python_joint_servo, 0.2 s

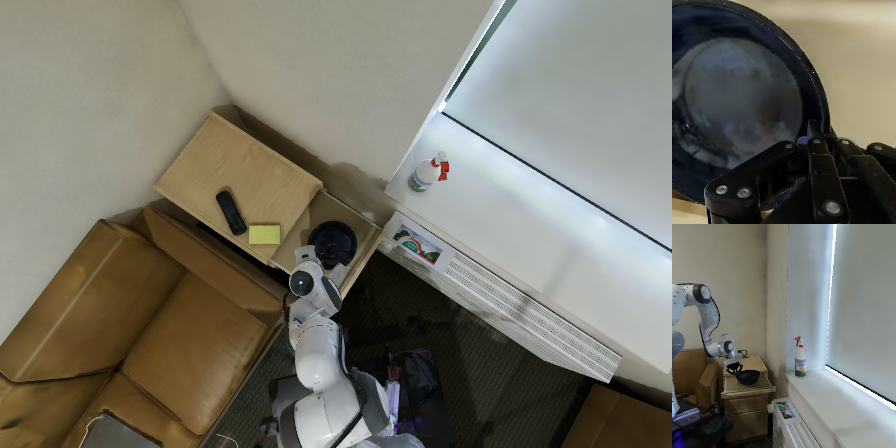R joints 22 34 -13 -129 -13 171 -25, 561 70 33, 16 -14 -98, -72 67 -21, 6. Camera 491 28 1373, 15 -4 -99, -19 -98 1
arm.servo_j([0.381, 0.588, -0.226, -2.247, -0.218, 2.976, -0.432])
arm.gripper.move(0.006)

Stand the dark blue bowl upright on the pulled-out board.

arm.servo_j([0.380, 0.606, -0.230, -2.248, -0.221, 2.986, -0.431])
arm.gripper.move(0.000)
